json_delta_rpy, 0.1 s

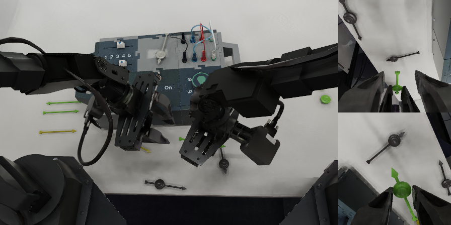R 117 -15 111, 1 4 -100, -85 52 1, 22. L 135 67 123, -10 -47 -87, 98 -21 0, 39. Camera -105 6 706, 44 9 -90, 3 -100 -8

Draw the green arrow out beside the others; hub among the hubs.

{"right": {"grip": 0.28}, "left": {"grip": 0.59}}
